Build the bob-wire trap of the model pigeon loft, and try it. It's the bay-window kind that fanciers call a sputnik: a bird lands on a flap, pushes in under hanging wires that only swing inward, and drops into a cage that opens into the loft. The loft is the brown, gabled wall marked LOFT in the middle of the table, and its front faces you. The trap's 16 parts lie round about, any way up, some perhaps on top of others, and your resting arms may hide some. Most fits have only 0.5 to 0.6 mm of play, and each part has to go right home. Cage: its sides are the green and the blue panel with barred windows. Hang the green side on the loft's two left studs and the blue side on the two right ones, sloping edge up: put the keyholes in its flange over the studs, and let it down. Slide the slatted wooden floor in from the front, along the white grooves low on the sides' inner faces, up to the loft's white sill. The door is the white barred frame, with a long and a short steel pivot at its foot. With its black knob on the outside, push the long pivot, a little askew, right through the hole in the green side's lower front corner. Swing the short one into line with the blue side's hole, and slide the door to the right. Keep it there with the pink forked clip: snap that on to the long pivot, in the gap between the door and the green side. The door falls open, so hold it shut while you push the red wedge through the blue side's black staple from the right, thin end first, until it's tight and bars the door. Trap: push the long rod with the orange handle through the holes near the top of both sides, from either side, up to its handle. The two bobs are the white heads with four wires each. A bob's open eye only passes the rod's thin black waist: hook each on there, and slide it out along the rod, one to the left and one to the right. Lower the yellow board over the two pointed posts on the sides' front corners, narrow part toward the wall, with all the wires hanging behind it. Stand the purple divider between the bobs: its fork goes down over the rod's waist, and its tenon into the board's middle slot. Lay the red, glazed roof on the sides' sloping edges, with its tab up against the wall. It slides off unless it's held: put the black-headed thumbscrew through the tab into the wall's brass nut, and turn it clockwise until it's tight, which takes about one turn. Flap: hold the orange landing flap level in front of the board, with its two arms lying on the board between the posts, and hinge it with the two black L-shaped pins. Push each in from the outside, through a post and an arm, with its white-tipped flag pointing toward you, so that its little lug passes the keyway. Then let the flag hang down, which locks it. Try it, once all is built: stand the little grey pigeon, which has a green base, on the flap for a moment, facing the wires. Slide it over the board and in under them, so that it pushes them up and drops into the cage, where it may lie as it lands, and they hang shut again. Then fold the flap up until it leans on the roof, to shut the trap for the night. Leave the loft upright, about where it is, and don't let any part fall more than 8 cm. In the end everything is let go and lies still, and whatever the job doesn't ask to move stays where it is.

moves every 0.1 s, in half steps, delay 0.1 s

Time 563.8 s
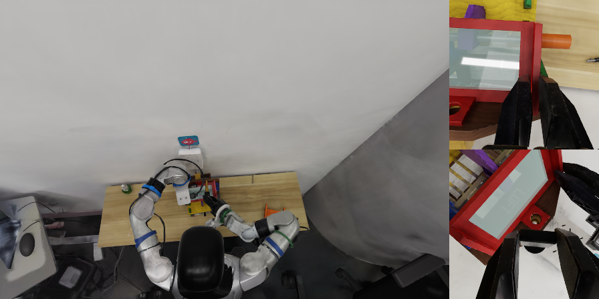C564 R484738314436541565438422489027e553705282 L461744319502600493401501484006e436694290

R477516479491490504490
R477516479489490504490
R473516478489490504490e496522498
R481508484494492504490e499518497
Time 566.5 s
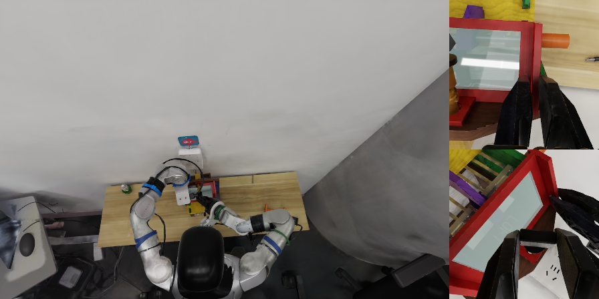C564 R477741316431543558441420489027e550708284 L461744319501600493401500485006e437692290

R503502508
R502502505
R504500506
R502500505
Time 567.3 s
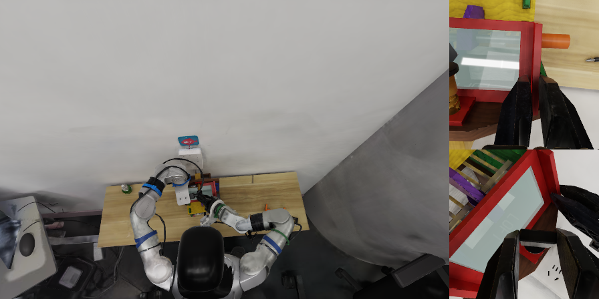C564 R477741317431543558441420490027e550707285 L461744319501600493401500485006e437692290

hold
hold
R500500504
R498500508503498499490
R497500510
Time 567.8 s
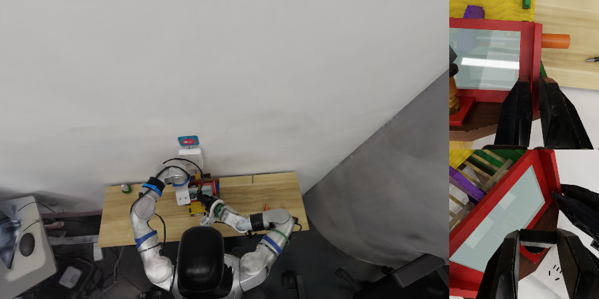C564 R477741318431543558441420489027e550707285 L461744319501600493401500485006e437692290

R497500510502496501490
R497500505
hold
hold
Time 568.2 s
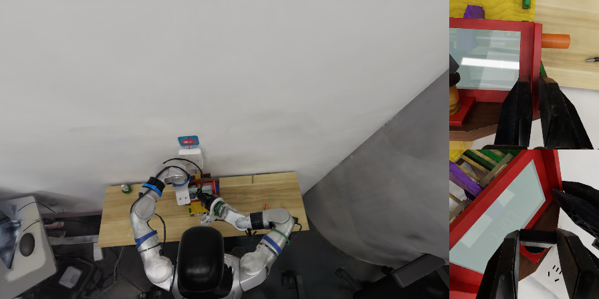C564 R476741319430543557441420488027e550707285 L461744319501600493401500485006e437692290

hold
R498498504
R498498508
R498498513
R497498514
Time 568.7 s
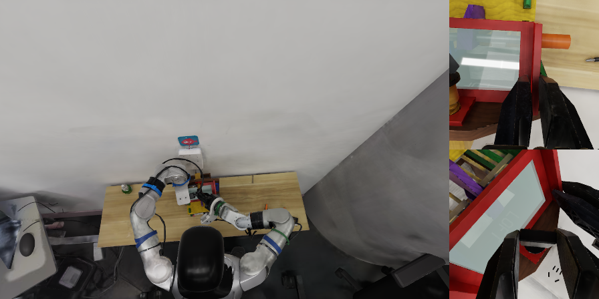C564 R476741320430543557441420488027e550706285 L461744319501600493401500484006e437692290

R497498514
R497500510
R497500510
R496500512
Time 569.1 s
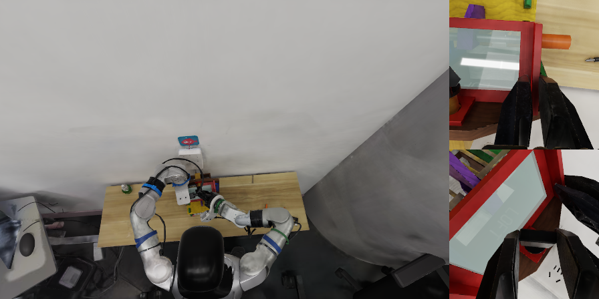C564 R476741322430543557441420488027e549706285 L461744319501600493401500484006e437692290

R498500508
R500500504
hold
hold
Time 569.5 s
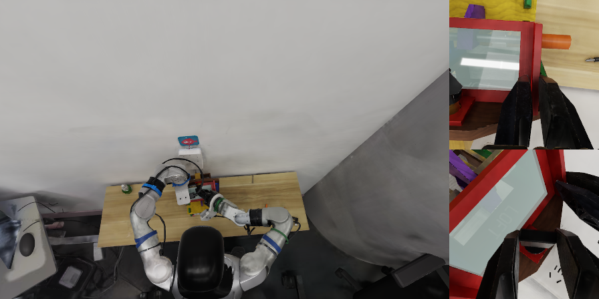C564 R476741323430543557441420488027e549706286 L461744319501600493401500484006e437692290

R498498504501500507490
R497498505497500514490
R497498505496500525490
R496498503496500531490
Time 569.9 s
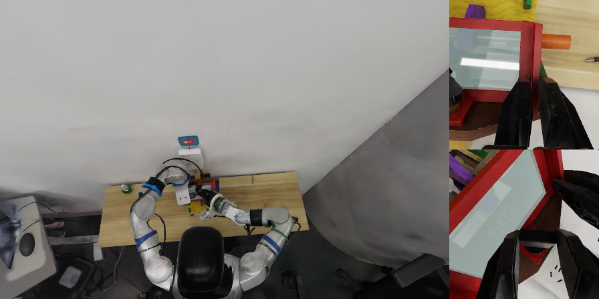C564 R476741323427538556447416489027e550707285 L461744319501600493401500484006e437692290

R499498502497500523490
R498496504499500511490
R499496502
hold
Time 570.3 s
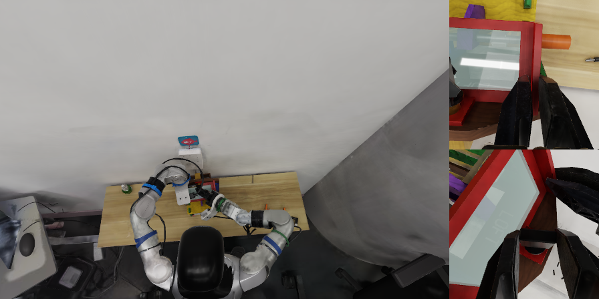C564 R476741323423532556455411490027e551709284 L461744319501600493401500484006e437692290

R499496502
hold
R499498502
R499496502
R499496502
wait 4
L500500500500500500514
L500500500500500500512
L500500500500500500509
hold
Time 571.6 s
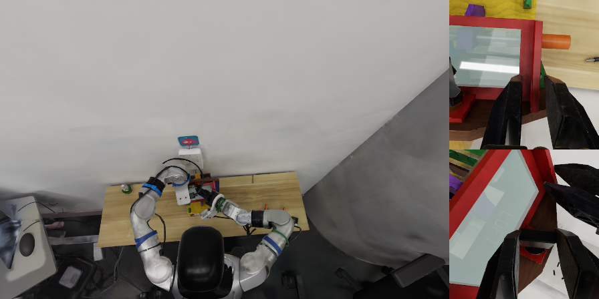C564 R476741323423532556455411490027e551709284 L461744319501600493401500484016e437692290

hold
hold
L500486500
L500472500
L502464501
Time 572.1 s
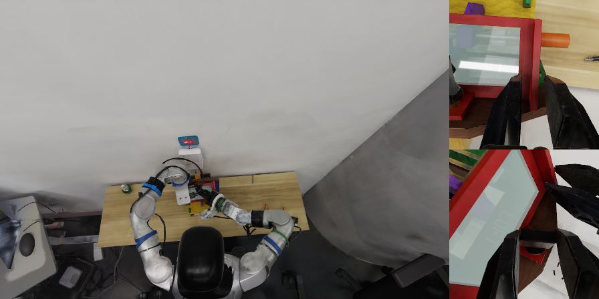C564 R476741323423532556455411490027e551709284 L461742319501600494401500483016e437691290

L503466499
L502478501
L503490499e507486499
L503496499e505490498
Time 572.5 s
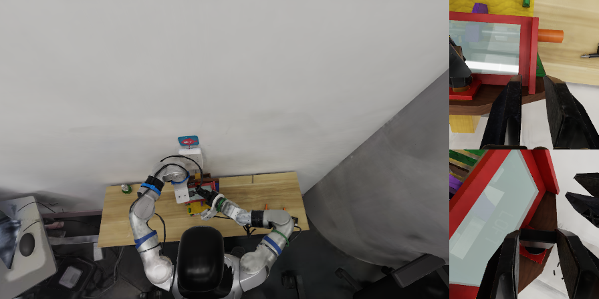C564 R476741323424532556455411491027e551709284 L460738320501600494401500483016e438689290

hold
L502502496
hold
R499500502502500501516 L501492498
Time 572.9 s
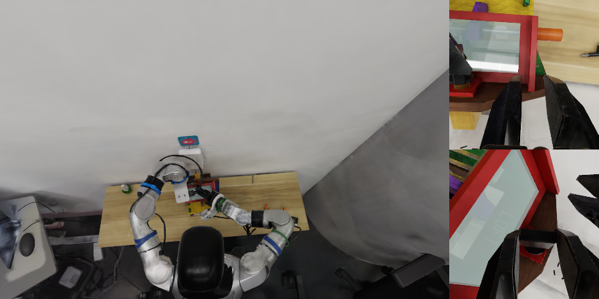C564 R475741323424532556456411491027e550709284 L461738319501600494401500483016e438688290

R499500502502500501516 L500482500
R502500492500500491513 L497484496495492487540
R504512475495500479500 L496492494493486474540
R504512475500500451500 L493498487486472451535
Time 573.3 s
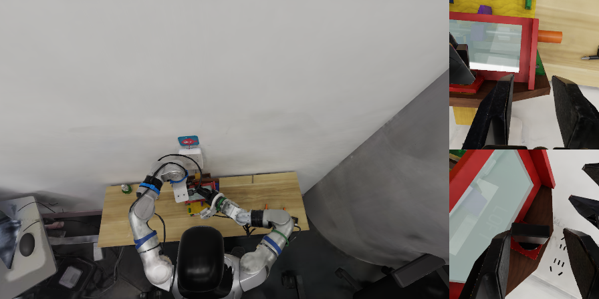C564 R475740323426536557450414490041e548706286 L459737318511599490403508477052e434689288

R505516485505500427500 L499500484486464435517e450520480
R507516490511500407500 L502494487485456423506e444526472
R511520492512502399500 L504494488483456422500
R513518493514502395500 L504494491481454421500
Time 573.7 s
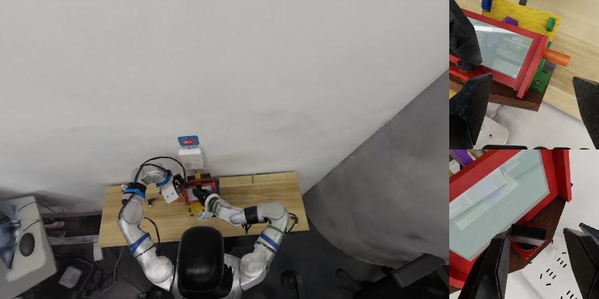C564 R475739322454564562414452485042e538697291 L458738315554583488424541449063e426695284

R517518497513504393500 L503482499484452420500
R517518497519504404500 L503476504486452420500
R523514503525506419500 L497476505486452420500
R521512504527504442500 L492478503485452419500
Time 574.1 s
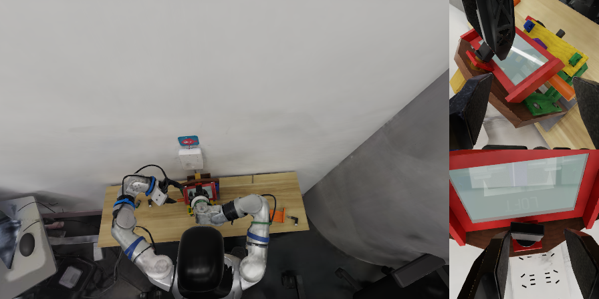C564 R474741320489570571402503481042e522690294 L457738314587549501468558425063e419705277

R521508508528504458500 L487478498486452417500
R521504512521504477500 L485476495489456423500
R516502512511504487500e477484493 L482474491493460429500
R516500512505504494500e484478492 L487474491498470445500e485540454
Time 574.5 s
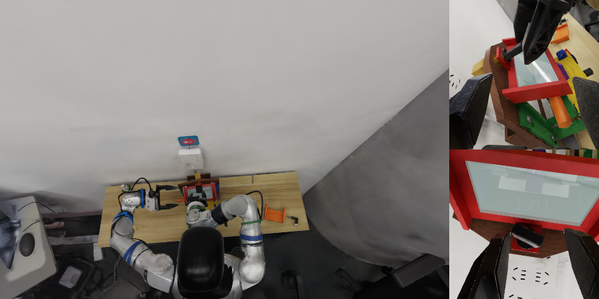C564 R474740320496563578403517481042e515689293 L455737312597513520510555417063e416713271

R517506506501506494500 L489478490501478458500e488534461
R520512505499506493500 L496484494504490479500
R515508505501504494500 L501486498504498491500
R513506506501504494500 L502496496
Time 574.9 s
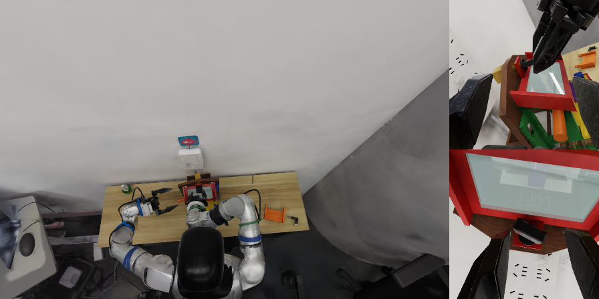C564 R475741321497563578403518482042e513687293 L453734311595495531528552419063e414718267

R509504504 L502500496
R505502503 L503502495
L501502494
L500502496
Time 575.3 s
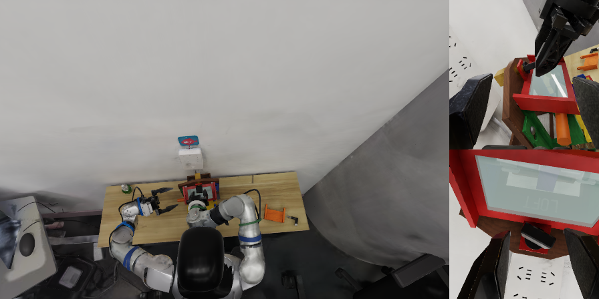C564 R476741321499563578403519483042e513687293 L453734311595495530528552419063e414718267

hold
hold
hold
L500500504496506512500
L501498512493512523500
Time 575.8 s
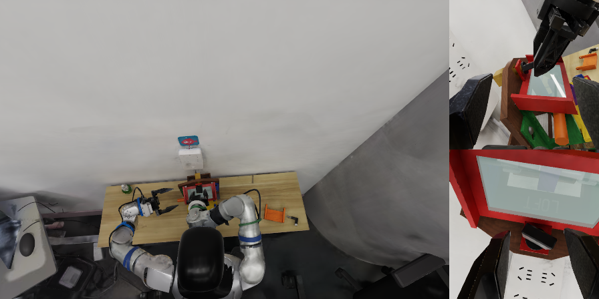C564 R476741321499563578403520483042e513687293 L453733311596498528525553419063e414715268

L501488521490524547500
L504482524488532561500
L506470528481528564500
L510462529476520562500
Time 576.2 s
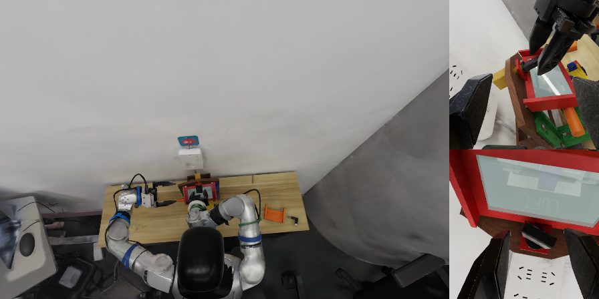C564 R476741321499563578403520483042e513687292 L455728316595527512495555416063e414707271

L513466520471510541500
L515476510465502521500
L510490503475498505500
L506494501487498500500
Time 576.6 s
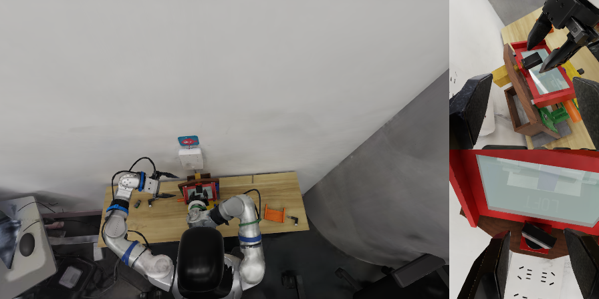C564 R476741321499563578403520483042e513687292 L456723318589546502482538409063e416698275

L504496502
L504494502
L504492502
L505492503
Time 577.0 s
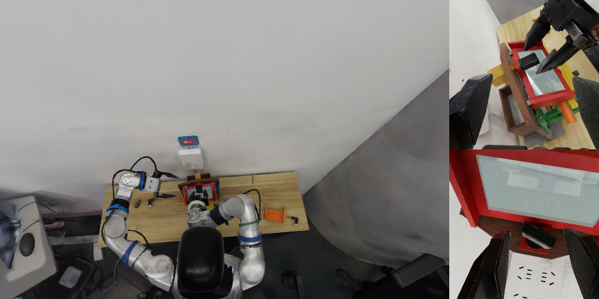C564 R476741321499563578403519483042e513687292 L457723318589546501482536409063e416698275

L503492504
L503494504
L501496503
hold
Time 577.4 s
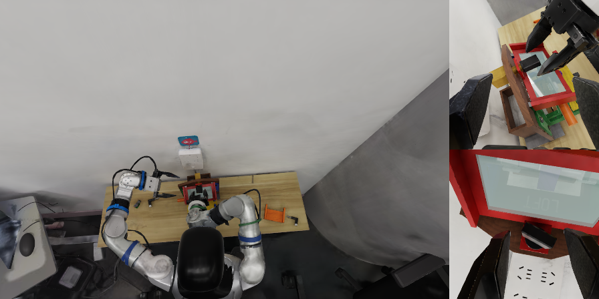C564 R476741321499563578403520483042e513686292 L457722319589545502483537409063e416698275

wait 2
R501492489
R500484478
R501480471
R498478472e486470488
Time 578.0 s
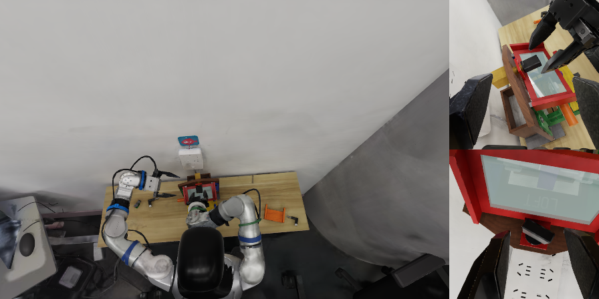C564 R476739318499562578404520483042e513684292 L457722319589545502483537409063e416698275

R496490471495494511500e496472491
R495502469488488519500
R499508466487490540500
R494496468491494558500
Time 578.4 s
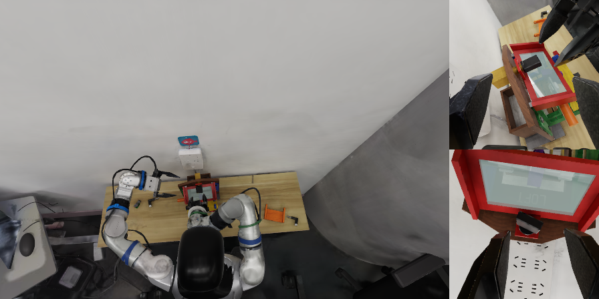C564 R476738313487565575402505478042e514683292 L457722319589545502483537409063e416698275

R486482479501498574500
R483472489507504580500
R502482505520512563500e464542505
R522498520524518546500e455546500
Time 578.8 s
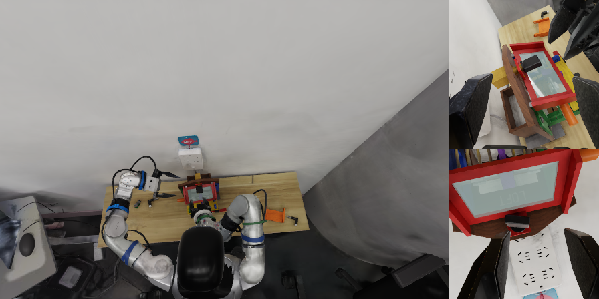C564 R475735312468553578406470482042e516688293 L457722319589545502483537409063e416698275

R522504520517514524500
R515500514506508514500
R506502501
R504504497
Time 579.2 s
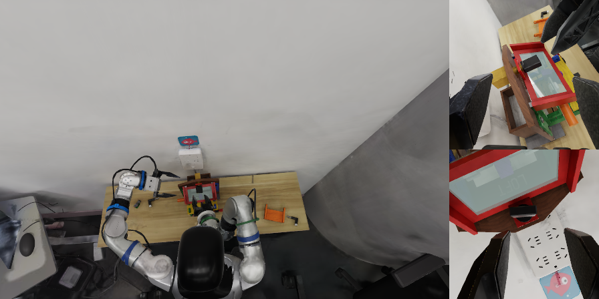C564 R477735314467543584409462484042e512692293 L457722319589545502483537409063e416698275

R503506499
R504506497
R503504499
hold
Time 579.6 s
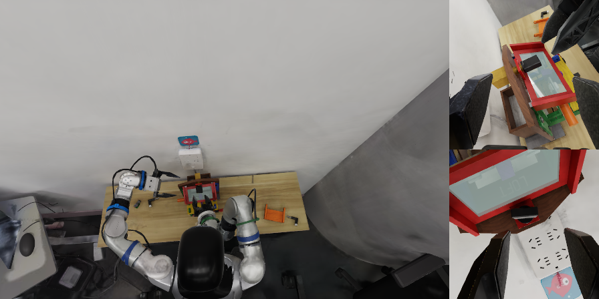C564 R477735314467544584409461484042e513692293 L457722319589545502483537409063e416698275

hold
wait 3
R504488497504494511500
R507476495505488521500
R510486494513496513500
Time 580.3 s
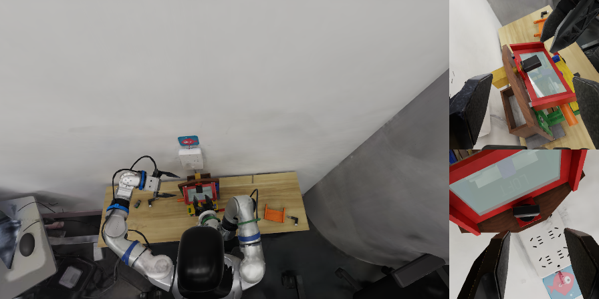C564 R480734315465542584411457484042e519699292 L457722319589545502483537409063e416698275

R503498490519506503500
R494480504528508498500
R476456517529498496500
R483470516519498494500
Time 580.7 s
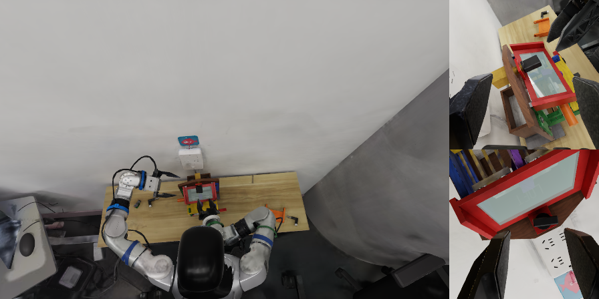C564 R481737313469536588410459485042e536718288 L457722319589545502483537409063e416698275

R486496506504498491500
R487504503500500491500
R492510503498500490500
R492506503499500493500
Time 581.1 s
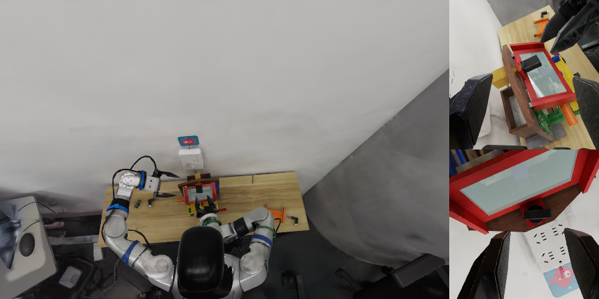C564 R480738314471537588407466484042e535719288 L457722319589545502483537409063e416698275

R493500501
R492496498
R494494499
R494494499
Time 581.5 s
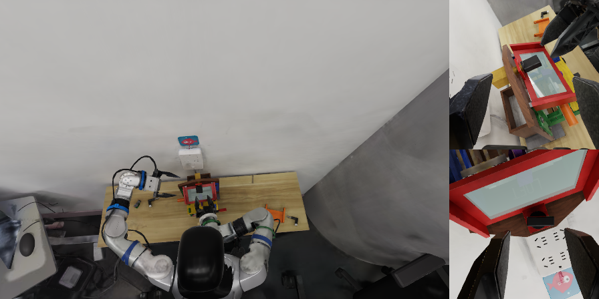C564 R479739314472537588407467484042e535719288 L457722319589545502483537409063e416698275

R495494497
R495496497
R496496498
hold
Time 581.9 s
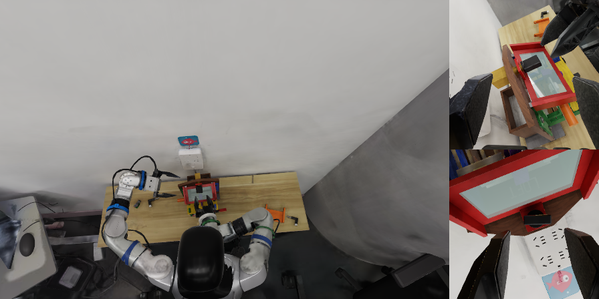C564 R479738314471537588407466484042e535719288 L457722319589545502483537409063e416698275

hold
hold
hold
R497504510
R495508520
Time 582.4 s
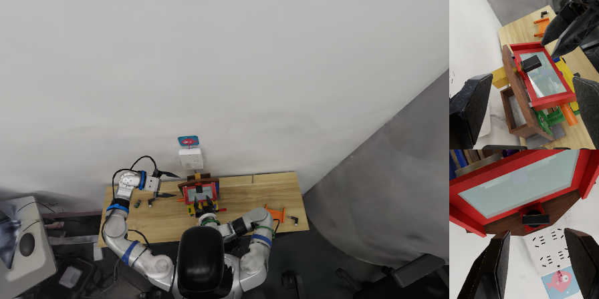C564 R478739315471538588407466483042e534719288 L457722319589545502483537409063e416698275

R492508525
R493506523
R494504521500500500500
R495504515
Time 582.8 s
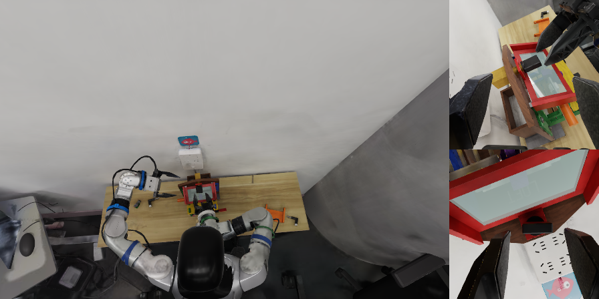C564 R477740318471538588407467483042e534719288 L457722319589545502483537409063e416698275

R496502513
R495502515
R494502517500502500500
R495502515
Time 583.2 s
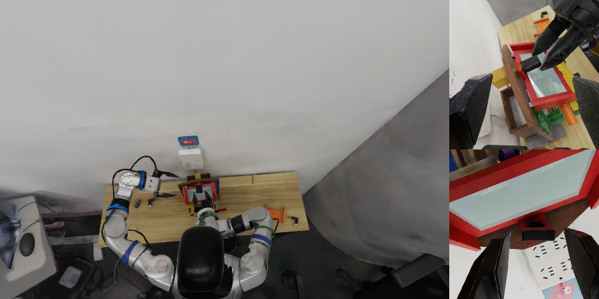C564 R477741320471539588407467484042e534719289 L457722319589545502483537409063e416698275

R497500510500502500460
R499498506502500501460
R500496504502500501473
R500498504503500499475
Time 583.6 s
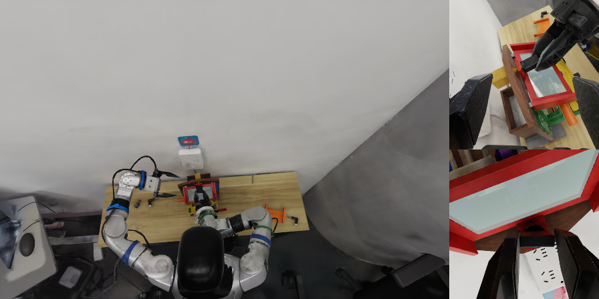C564 R476741321471539588407467484026e533719289 L457722319589545502483537409063e416698275

R500498504503500499475
R500498504502500501475
hold
hold
hold
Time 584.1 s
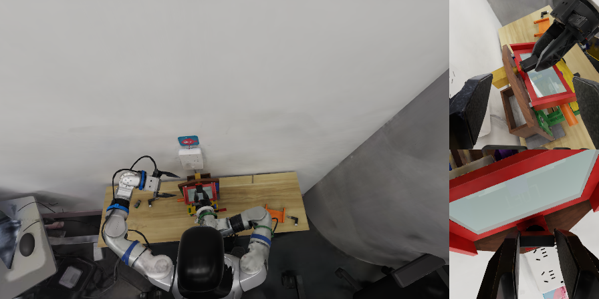C564 R476741321471539588407467484026e533718289 L457722319589545502483537409063e416698275

hold
R500498500
R500496500498502499490
R499496502
R499494502496502500490
R499494502
R499494502496502500490
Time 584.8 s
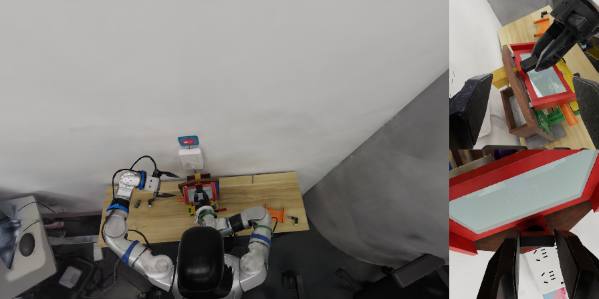C564 R476741321472541587407468485026e533718289 L457722319589545502483537409063e416698275

R501496503
R503500504
hold
R500502504
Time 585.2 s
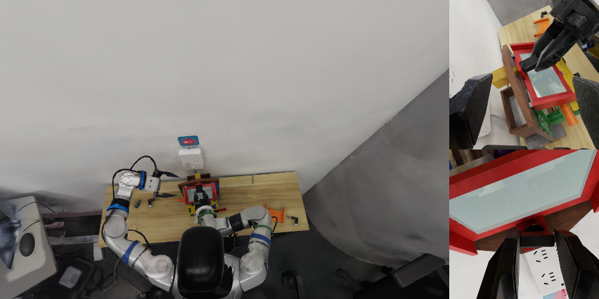C564 R476741321472541587406468486026e532718289 L457722319589545502483537409063e416698275

R496500503
R495498502
R497496501
R499494502
R499496502
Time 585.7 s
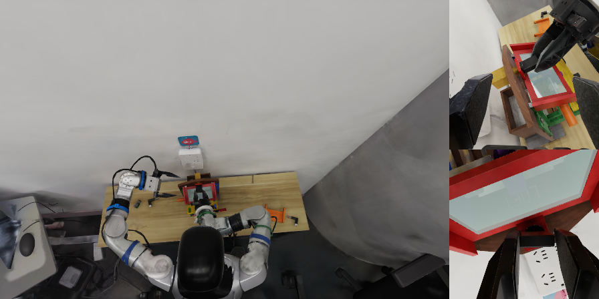C564 R476741321473542587406468486026e532718289 L457722319589545502483537409063e416698275

R501498503
R501498503
hold
hold
hold
R501498503
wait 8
R500498504500500509490
R499498506499500515490
R497496505496500530490
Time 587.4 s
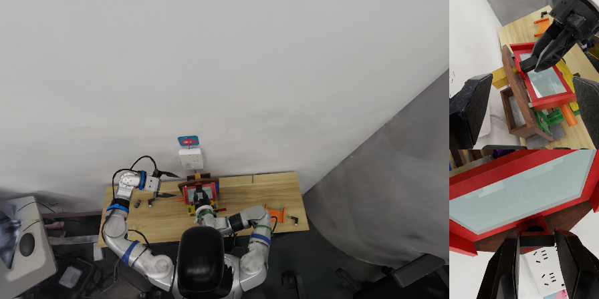C564 R476741321470541586408463486026e534719288 L457722319589545502483537409063e416698275

R498496504494500539490
R498496504493500546490
R501494503494502548490
R501494503494502548490
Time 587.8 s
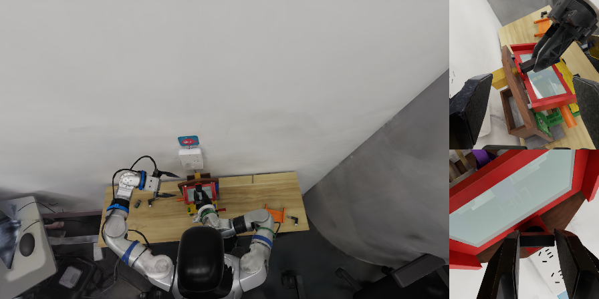C564 R475741321460535584421440487026e537723285 L457722319589545502483537409063e416698275

R501494503494502548490
R501496503492502547490
R501494503492502547490
R501496503492502547490
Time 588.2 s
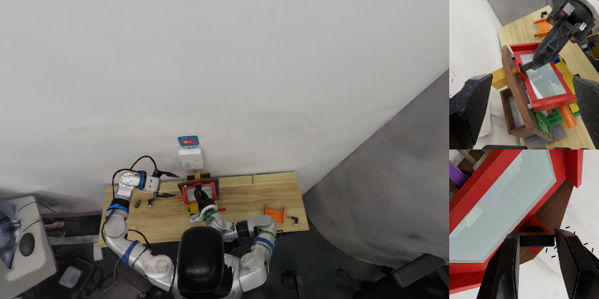C564 R475741322452528583438422490026e539727281 L457722319589545502483537409063e416698275

R503496504492502547490
R503496504491502549490
R503496504491500549490
R501494503491500549490
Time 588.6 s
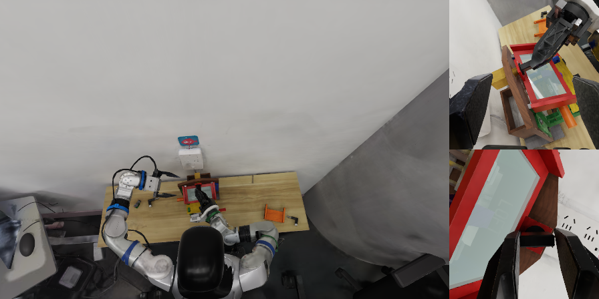C564 R476741322446516582462408494026e541731276 L457722319589545502483537409063e416698275

R501494503489502548490
R501496503489502548490
R501496503489500548490
R501496503492500547490
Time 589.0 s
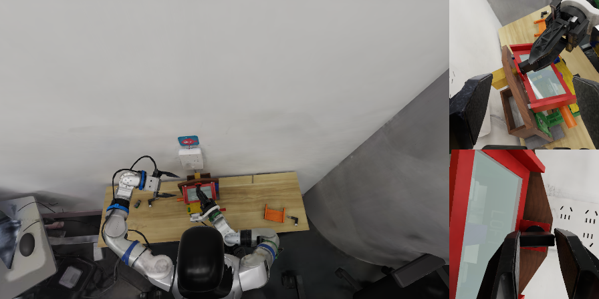C564 R476741322442503582493400499026e542736270 L457722319589545502483537409063e416698275

R499496502489500548490
R503498504489502548490
R501496503489500548490
R501496503489500548490
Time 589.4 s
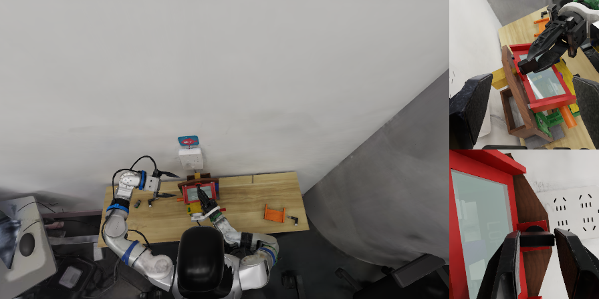C564 R476741322443491582521402503026e541739266 L457722319589545502483537409063e416698275

R503498504489500548490
R503498504489500548490
R501496503489500548490
R501498503489500548490
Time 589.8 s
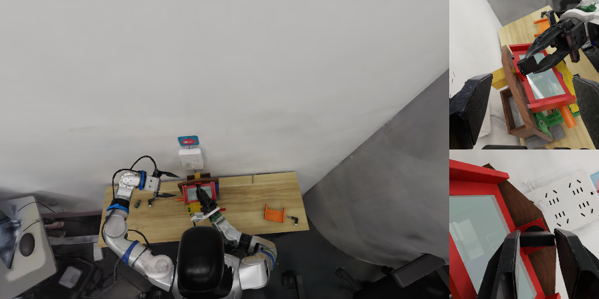C564 R476741322447479582547412508026e539741262 L457722319589545502483537409063e416698275

R502498501489500548490
R504498502489500548490
R502498501487500549490
R501498503487500549490
